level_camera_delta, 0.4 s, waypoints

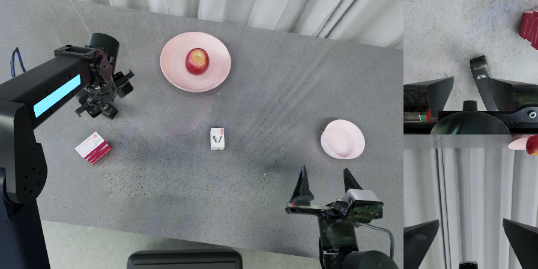R 277 484 94, 7 14 99, -100 -3 7, 85. L -217 651 322, -14 97 19, -74 2 -67, 55. Camera 715, 6 94 33, 100 -6 0

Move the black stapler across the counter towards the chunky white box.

R500500500 L451499508495461499499
